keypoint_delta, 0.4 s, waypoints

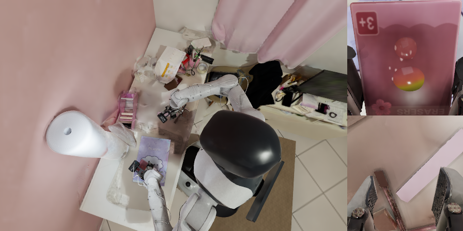R -36 1139 346, -30 92 -23, -63 -1 78, 61. L -194 1167 -32, -35 91 23, 55 0 83, 90. Camera 1249, 0 96 30, 100 0 0

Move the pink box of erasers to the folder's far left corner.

R501515506462500516506499532 L490513480451499467523500479
